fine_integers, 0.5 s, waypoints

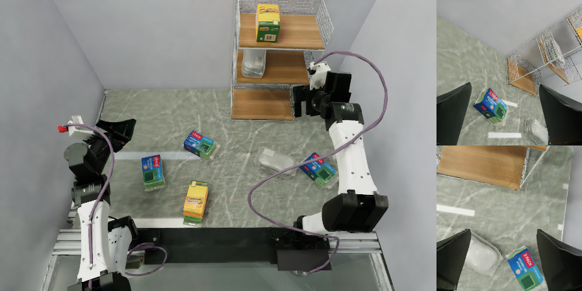R 395 -318 302, 80 6 -59, 15 -98 11, 84. L 295 295 312, 99 -15 -2, -8 -67 73, 85. Camera -170 0 974, 51 -1 -86, 0 -100 1
39533,-31843,30247,27624,2852,14059,8357,29468,29545,31152,17667,6227,16217,8460

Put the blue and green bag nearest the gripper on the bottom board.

27298,-41913,15612,30088,8431,6465,8434,29465,29540,31145,17666,6241,16223,8460
